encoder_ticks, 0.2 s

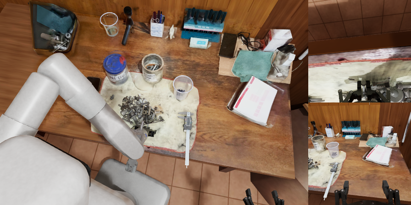R joints -45 15 69 -121 35 25 68, 252 -440 250, 90 35 -27, 36 -93 -2, 70. L joints -96 1 128 -106 16 34 -62, 358 -6 13, 46 6 -88, -14 99 -1, 10. Camera 118 -151 949, 36 16 -92, 41 -91 0
1540,2223,2836,672,2452,2331,2826,70,955,2058,3506,847,2225,2440,1347,10

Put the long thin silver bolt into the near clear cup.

1540,2223,2836,672,2452,2331,2826,70,960,2054,3500,828,2236,2460,1329,5
